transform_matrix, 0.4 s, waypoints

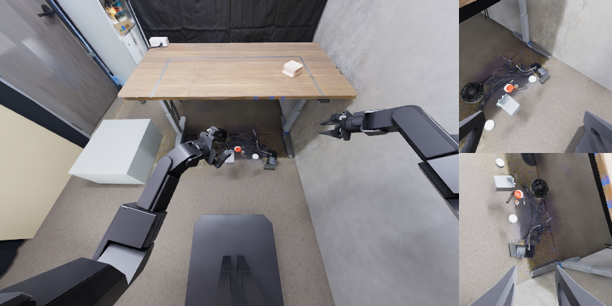R 596 -386 66, 49 46 -75, 87 -21 44, 38. L 515 62 43, 54 -63 -55, -77 -64 -1, 99. Base. Camera 220 26 507, 50 0 -87, 0 -100 0
right matrix: -0.040 0.873 0.486 0.596 0.863 -0.215 0.456 -0.386 0.503 0.437 -0.746 0.066; gripper: 0.038
left matrix: 0.350 -0.766 0.539 0.515 -0.428 -0.643 -0.635 0.062 0.833 -0.008 -0.553 0.043; gripper: 0.099
base: 0.000 0.000 0.000

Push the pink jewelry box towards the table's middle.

right matrix: -0.353 0.892 0.281 0.594 0.868 0.201 0.454 -0.429 0.349 0.405 -0.845 0.080
left matrix: 0.185 -0.922 0.339 0.487 -0.483 -0.386 -0.786 -0.004 0.856 -0.019 -0.517 0.073
